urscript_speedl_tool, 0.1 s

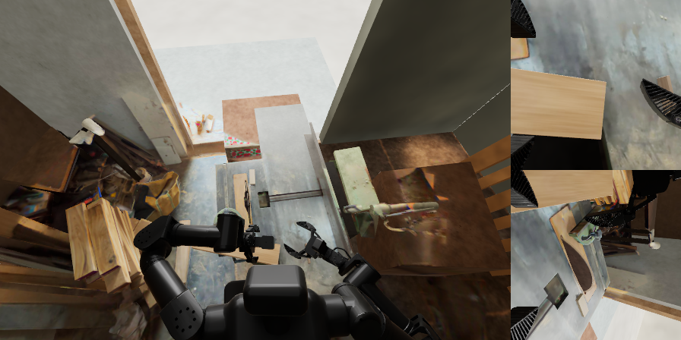R 146 1038 250, -73 40 56, 55 -16 82, 105. L 0 1077 206, 31 94 12, -6 14 -99, 105. Camera 1181, -1 87 49, 100 1 0

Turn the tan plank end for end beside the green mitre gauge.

speedl(in_tool([-0.004, -0.050, 0.024, 0.14, -0.07, -0.03]), a=5) # right
rq_move(0) # right
speedl(in_tool([-0.047, -0.004, -0.003, 0.03, -0.06, 0.08]), a=5) # left
rq_move(0) # left
